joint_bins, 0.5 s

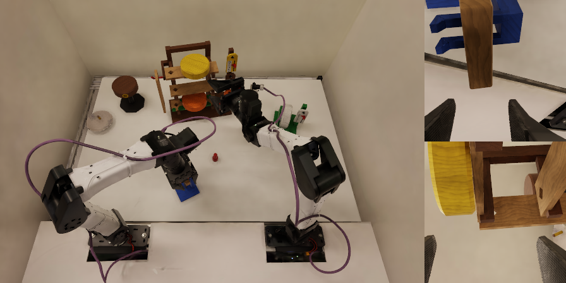R joints 28 101 63 33 0 89, 463 -18 262, 88 47 -10, -8 -7 -99, 73. L joints -51 84 68 -64 0 -80, 148 67 149, 11 -14 -98, 47 -87 17, 39. Camera -166 -8 964, 50 -1 -86, 0 -100 1

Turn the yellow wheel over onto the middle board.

128 139 141 127 129 128 222 128 128 128 128 128 128 123
